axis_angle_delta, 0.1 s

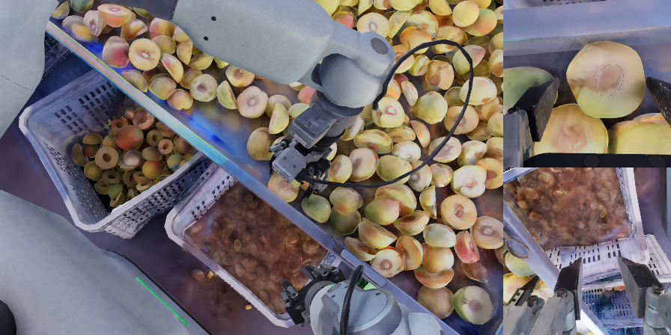R 239 -190 496, 11 35 -93, -95 31 0, 33. L 374 -80 420, -38 2 -93, 7 100 -1, 75. Camera 169 -163 1160, 24 20 -95, 63 -78 -1

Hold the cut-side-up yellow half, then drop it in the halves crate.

right position: 0.0 0.0 0.0; rotation: -0.15 0.49 -0.86 0.1; gripper: 3.4
left position: -0.2 0.1 -0.3; gripper: 7.1
